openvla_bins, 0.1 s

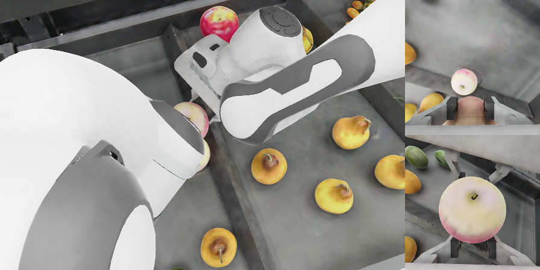R 3 -53 906, -41 43 81, -67 -74 5, 34. L -66 5 875, 25 16 95, -65 -70 29, 34. Camera 955, 0 -40 -92

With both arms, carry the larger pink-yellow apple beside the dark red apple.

137 124 130 128 126 125 116 138 125 129 128 127 125 117
